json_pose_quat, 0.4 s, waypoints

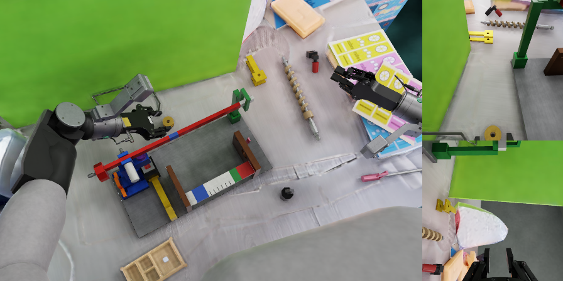R 430 -347 168, 78 62 -3, 3 2 100, 23. L 508 63 36, 11 -70 -70, -99 -15 0, 41. Camera 117 64 928, 32 -11 -94, -32 -95 0
{"right": {"position": [0.430, -0.347, 0.168], "rotation": [0.302, 0.313, 0.646, 0.627], "gripper": 0.023}, "left": {"position": [0.508, 0.063, 0.036], "rotation": [0.250, 0.699, -0.602, 0.294], "gripper": 0.041}}

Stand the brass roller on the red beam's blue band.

{"right": {"rotation": [0.302, 0.312, 0.647, 0.627], "gripper": 0.022}, "left": {"position": [0.509, 0.054, 0.023], "rotation": [0.247, 0.700, -0.603, 0.292]}}
